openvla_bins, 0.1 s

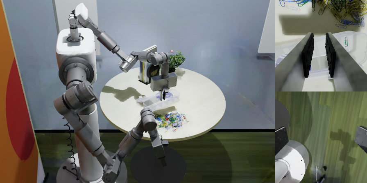R 128 346 1642, 28 77 58, 15 56 -81, 94. L 163 44 2045, -2 80 60, -92 22 -32, 15. Camera 1297, 0 -83 -56

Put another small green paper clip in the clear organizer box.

128 128 128 128 128 128 255 134 145 141 126 133 130 38
